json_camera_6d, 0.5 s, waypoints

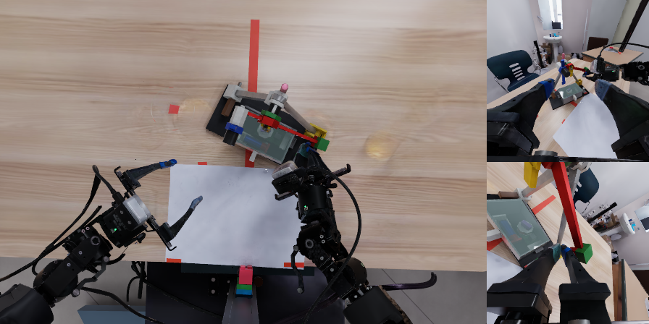R 123 -32 1093, -6 -87 48, 75 -36 -55, 0. L -98 32 947, 81 -58 9, 58 81 -4, 69. Camera 1209, 0 -7 -100
{"right": {"position": [0.123, -0.032, 1.093], "rotation": [-0.659, -0.328, -0.677, 0.749, -0.363, -0.554], "gripper": 0.000}, "left": {"position": [-0.098, 0.032, 0.947], "rotation": [0.053, -0.088, -0.995, 0.581, 0.813, -0.041], "gripper": 0.069}}

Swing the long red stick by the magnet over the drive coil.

{"right": {"position": [0.116, 0.011, 1.093], "rotation": [-0.661, -0.336, -0.671, 0.749, -0.359, -0.557], "gripper": 0.040}, "left": {"position": [-0.098, 0.032, 0.947], "rotation": [0.050, -0.085, -0.995, 0.582, 0.812, -0.040], "gripper": 0.070}}
